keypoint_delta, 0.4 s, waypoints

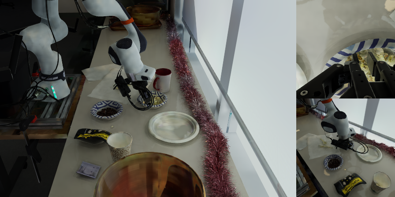R -5 715 1106, 27 95 14, -36 -3 93, 20. Camera 738, 0 53 85, 100 0 0

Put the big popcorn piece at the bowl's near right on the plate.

R499480501498500503501500495
